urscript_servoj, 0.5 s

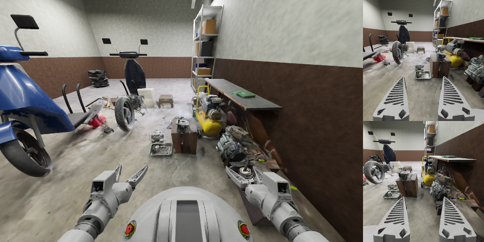R joints -128 4 9 -162 5 -18 7, 326 -262 198, 91 0 -41, 0 -100 0, 119. L joints 126 -18 -6 -162 5 17 -19, 330 258 205, 92 0 -38, 1 -100 2, 119. Base. Camera 37 26 662, 84 0 -54, 0 -100 0
servoj([-2.2370, 0.0709, 0.1498, -2.8322, 0.0906, -0.3125, 0.1154]) # right
rq_move(2) # right
servoj([2.2017, -0.3139, -0.1027, -2.8311, 0.0793, 0.2975, -0.3391]) # left
rq_move(2) # left
set_base([0.000, 0.000, 0.0000])

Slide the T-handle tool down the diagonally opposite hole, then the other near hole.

rq_move(3) # left
set_base([0.024, -0.008, 0.0063])
